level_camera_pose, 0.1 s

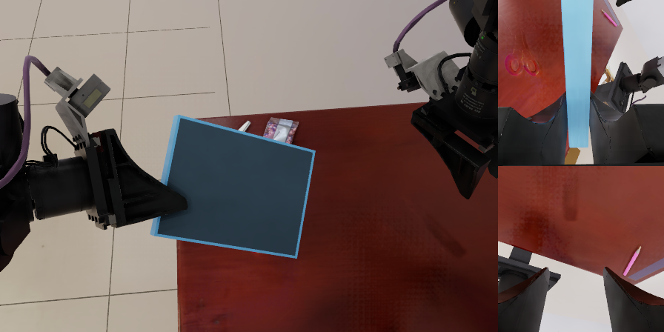R 286 526 391, 0 100 -5, 81 3 59, 54. L -87 490 333, 88 24 41, 44 -73 -53, 17. Camera 653, 0 79 61, 100 0 0
R571632348500600495581503559054 L478623333588524541544427447017

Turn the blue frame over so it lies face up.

R573629347501600498581500558054 L487620336587524543549473417000
